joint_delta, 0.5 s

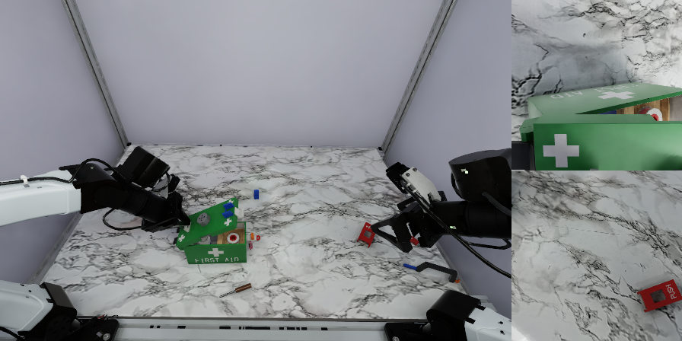R joints 34 37 53 -61 -2 -2, 161 -285 237, 57 43 -70, 60 -80 -1, 95. L joints -39 72 49 -35 11 -47, 223 173 133, 29 -48 -83, 0 -86 50, 5. Camera -175 -1 643, 76 0 -65, 1 -100 1

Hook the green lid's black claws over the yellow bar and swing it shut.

L407634648346342455495
